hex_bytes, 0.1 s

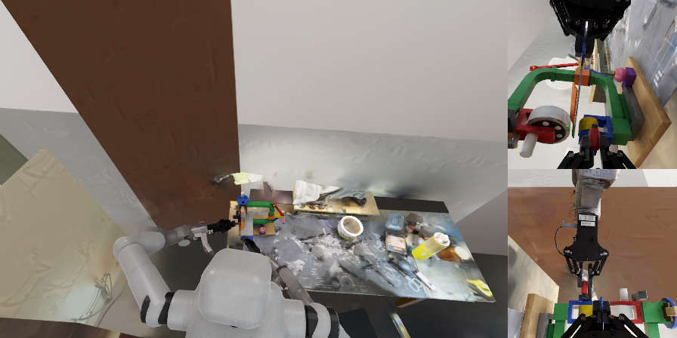R -29 1070 466, -71 1 70, -1 -100 0, 2. L -85 1096 558, 97 2 25, 2 99 -15, 12. Camera 1193, 2 76 65, 100 -2 0

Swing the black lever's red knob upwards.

800800800800800800FFF8097E6802800800800DF8
